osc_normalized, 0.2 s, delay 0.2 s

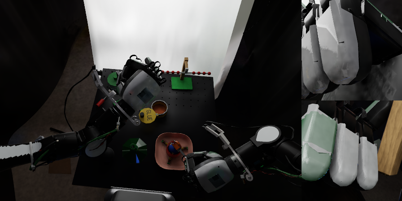R 311 -140 81, 19 19 -96, 70 -72 0, 17, tips 39 93 68, 39 50 73, 24 75 5, 40 72 -8, 55 71 -20. L 517 50 273, 88 7 -47, 32 -82 47, 64, tips 15 -117 83, 16 -27 86, 14 -73 18, 31 -74 7, 48 -74 -3. Camera 138 -16 740, 51 3 -86, 7 -100 1

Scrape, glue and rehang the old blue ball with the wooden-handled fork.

[0.000, 0.002, 0.061, 0.005, 0.003, 0.005, 1.00, 0.000, 0.000, 0.000, 0.000, 0.000, 0.000, 0.000, 0.000, 0.000, 0.000, 0.000, 0.000, 0.000, 0.000, 0.000, 0.000, 0.000, 0.000, 0.000, 0.000, 0.000, -0.46, 0.000, 0.000, 0.000, 0.000, 0.000, 0.000, 0.000, 0.000, 0.000, 0.000, 0.000, 0.000, 0.000, 0.000, 0.000]
